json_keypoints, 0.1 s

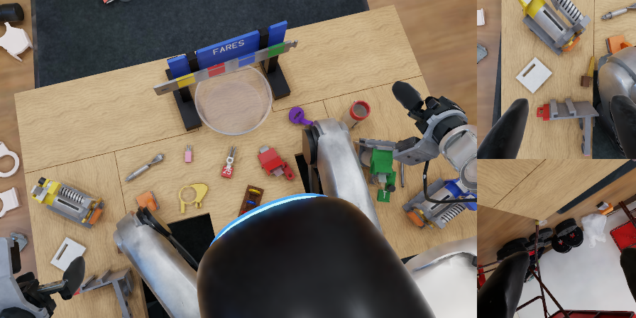R 235 -357 338, 78 -20 -59, 52 73 44, 71. L 188 320 345, 49 -14 -86, -15 -99 7, 71. Camera 118 34 942, 21 -9 -97, -38 -92 0
{"right": {"points": [141.3, -332.5, 408.0, 211.6, -390.1, 317.4, 259.1, -323.6, 357.8]}, "left": {"points": [129.9, 335.9, 448.5, 181.3, 274.9, 348.0, 195.2, 364.4, 341.7]}}

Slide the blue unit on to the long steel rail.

{"right": {"points": [120.5, -346.0, 402.6, 173.3, -411.1, 305.5, 231.5, -349.8, 338.5]}, "left": {"points": [129.8, 336.0, 448.4, 181.2, 275.1, 348.0, 195.2, 364.2, 341.8]}}
